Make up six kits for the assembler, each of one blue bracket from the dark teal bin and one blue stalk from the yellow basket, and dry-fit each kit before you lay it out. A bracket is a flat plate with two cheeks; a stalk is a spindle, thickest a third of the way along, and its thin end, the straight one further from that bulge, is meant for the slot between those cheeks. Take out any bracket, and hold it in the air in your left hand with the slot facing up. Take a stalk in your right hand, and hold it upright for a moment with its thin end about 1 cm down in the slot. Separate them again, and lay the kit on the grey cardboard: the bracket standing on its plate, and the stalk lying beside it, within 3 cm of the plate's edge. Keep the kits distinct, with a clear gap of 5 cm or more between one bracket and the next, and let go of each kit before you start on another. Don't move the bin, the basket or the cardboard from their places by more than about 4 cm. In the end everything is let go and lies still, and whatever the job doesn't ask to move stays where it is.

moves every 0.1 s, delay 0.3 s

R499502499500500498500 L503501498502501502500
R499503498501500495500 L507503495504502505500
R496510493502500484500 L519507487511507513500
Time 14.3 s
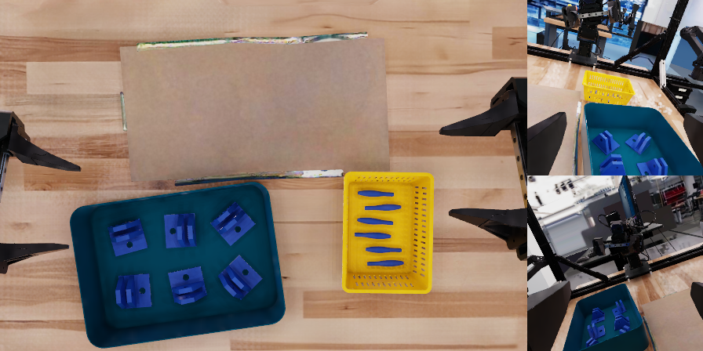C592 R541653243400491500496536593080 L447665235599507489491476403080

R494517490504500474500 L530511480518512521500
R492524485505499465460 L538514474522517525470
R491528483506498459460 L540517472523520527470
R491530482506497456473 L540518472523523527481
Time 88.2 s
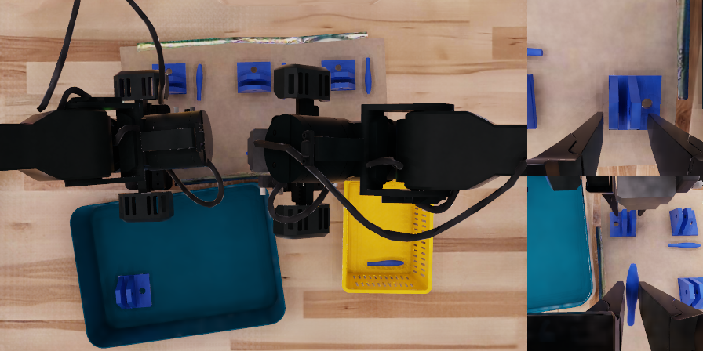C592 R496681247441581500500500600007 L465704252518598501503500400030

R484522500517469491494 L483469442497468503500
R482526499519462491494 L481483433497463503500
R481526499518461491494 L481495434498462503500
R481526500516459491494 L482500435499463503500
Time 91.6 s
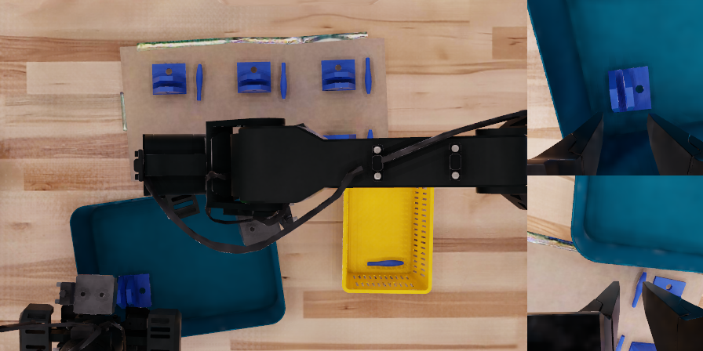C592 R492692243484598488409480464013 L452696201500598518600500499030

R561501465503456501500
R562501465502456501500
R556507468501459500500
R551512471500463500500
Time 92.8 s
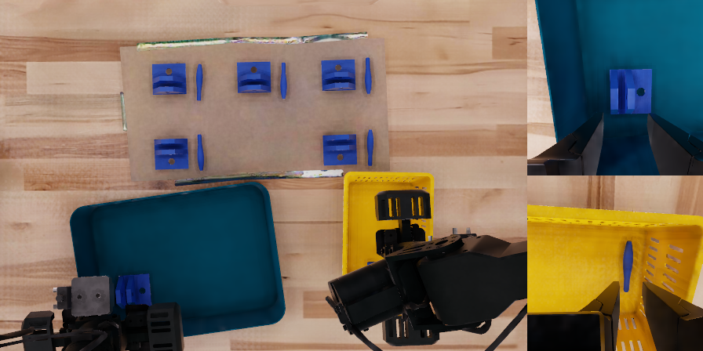C592 R539703217501599485505485401013 L452697200499598519600500506030

hold
R501505499 L501504501
R502510498 L500509501
R503516498500499499500 L499516502
R504519497 L500520501
R504516498 L500517501
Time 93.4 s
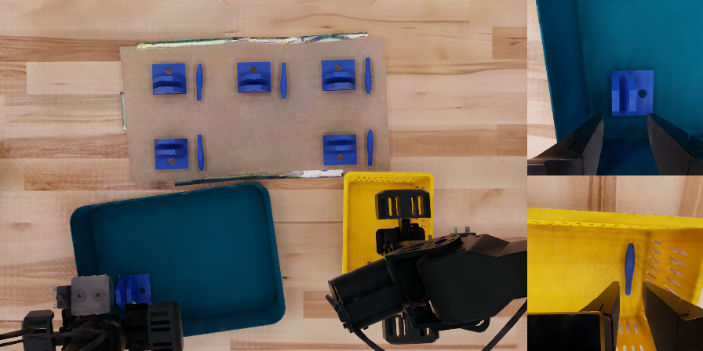C592 R539705217501599485505485401013 L452698201499598519600500506030

R503511498 L500511501
R501506499 L500504500
R500503499 L499502500
R501501500500500500487 L500501500499500500479
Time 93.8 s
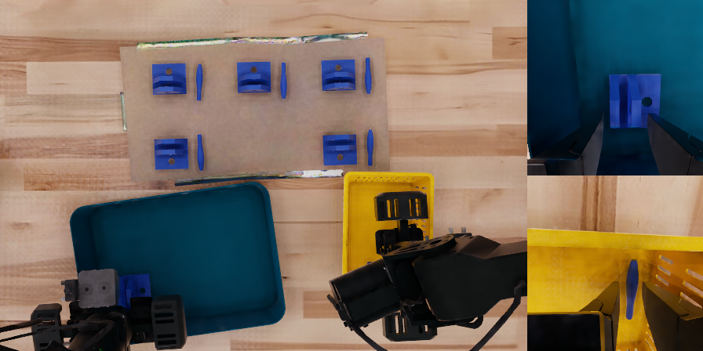C592 R540711216501599485506485401013 L452704201499598519600499507030

R501500500500500500487 L500500500499500500479
R501500500500500500494 L500500500500500500488
R500500500500500500494 L500500500500500500490
R500501500500500499494 L501500500500500500490
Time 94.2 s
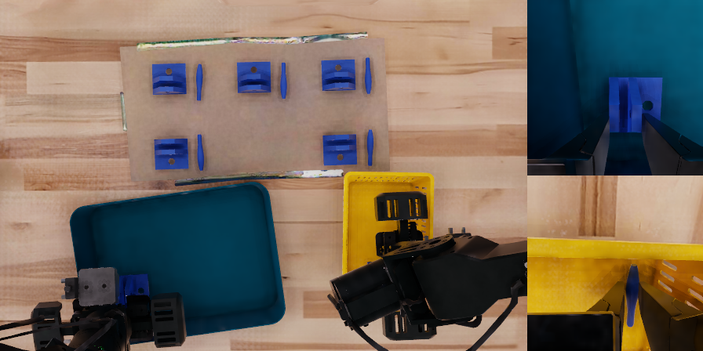C592 R540712216501599485506485401007 L452705201499598519600500507021

L500500500500500500490
hold
hold
hold
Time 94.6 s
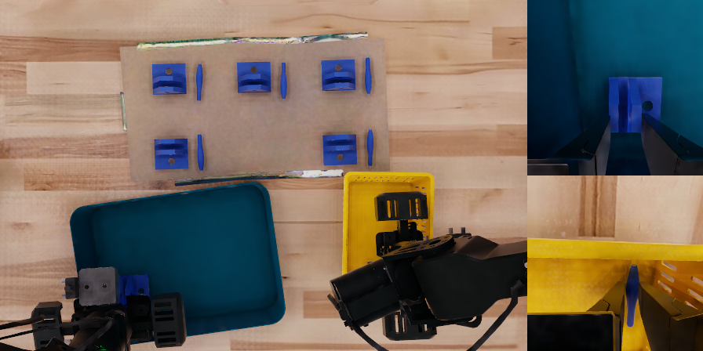C592 R540712215502599485505485401007 L452705201499598519600500507020

hold
R500492500 L500491500
R500485500 L500483501
R500463500500501501494 L502464502499502500490
R500446500 L503450504499504500490
R498436502500505502494 L514442513499516500490
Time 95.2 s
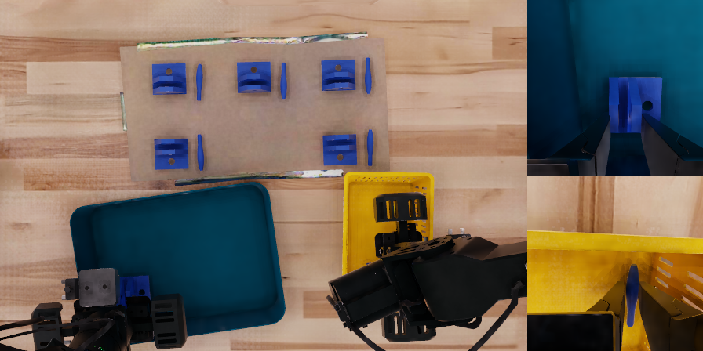C592 R540710215502599484506484401007 L452703201499598518600499507020

R498436503500508503494 L524442523499526500490
R494437506499517506494 L535454531499536500490
R492440507499523507494 L540466536499542499490
R489460511496531510494 L543483538500545499490
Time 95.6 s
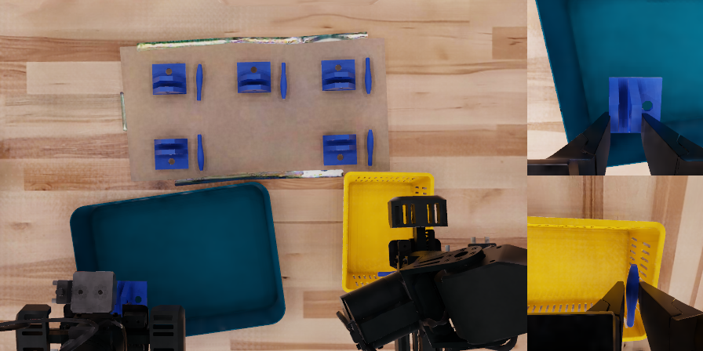C592 R540690216500599484502484401007 L456684205501599517600501493020

R486477513494537512494 L542494538500545498490
R484492514490542513494 L542500538501545498490
R483496515487544515494 L543499538502545497490
R483499515483544516494 L542498537503544496490
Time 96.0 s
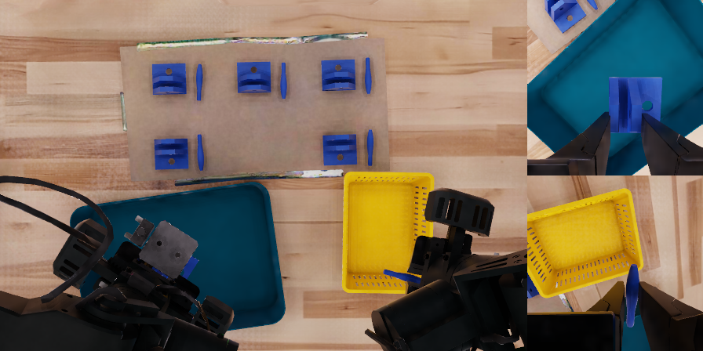C592 R537670219483597484470479407007 L471673219509599512579500439020

R483499515481543516494 L541498536503542496490
R484499515477541516494 L531499528503533497490
R484498515474539516494 L523499520502525497490
R483498515470536517494 L512500510501513499490
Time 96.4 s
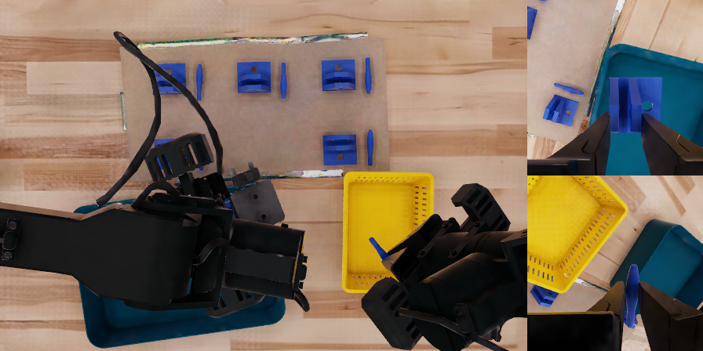C592 R531669224454587485430454446007 L488673235516599504529499404020

R484498514469534517494 L505499504501505499490
R485499515466532518494
R484498514464530519494
R484499515462526519494
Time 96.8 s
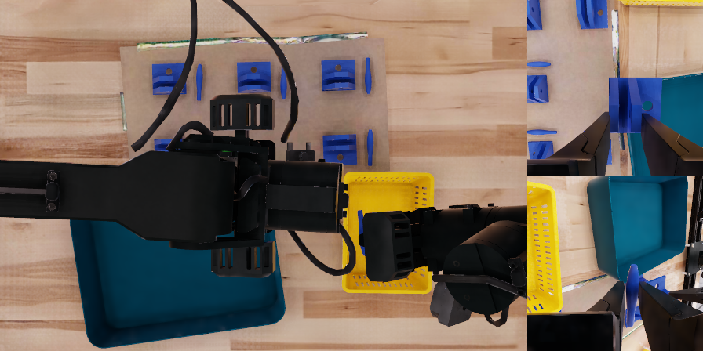C592 R524669228428569487430429508007 L495673242520598500500500400020

R484498514461523519494
R485498515460519519494
R486499514460516519494
R488499513464512518494
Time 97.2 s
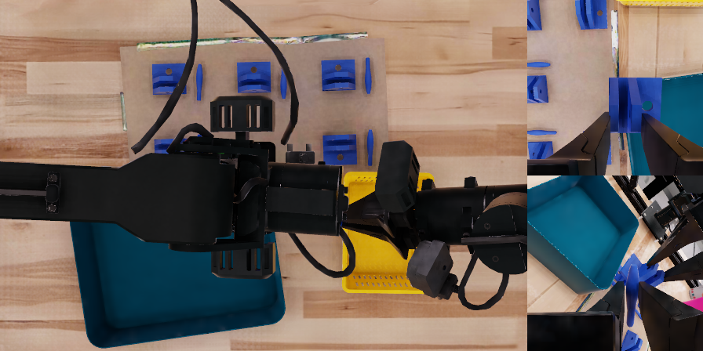C592 R516668232410542492464435567007 L495673241520598500499500400020

R489499510468508516494
R492499508476505512494
R495500506482503509494
R497500503490501505494
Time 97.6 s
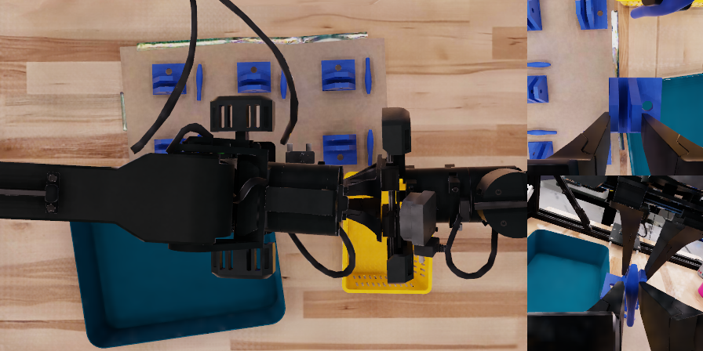C592 R510666236401515497493475597007 L495673241520598500500500400020

R499501502495501502494
hold
hold
hold
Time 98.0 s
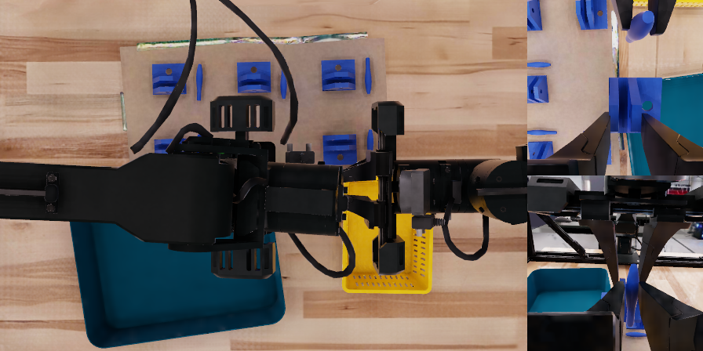C592 R507665238400504499499497600007 L495673241520598500500500400020

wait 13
R494500501499500501494
R489499502
R484498502498500501494
R481499502
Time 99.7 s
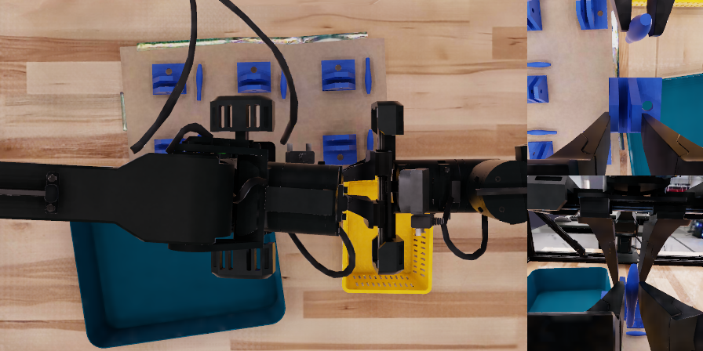C592 R507666238400504499499497600007 L495673241520598500500500400020

R483499501
R487499500
R489499500
R489499501
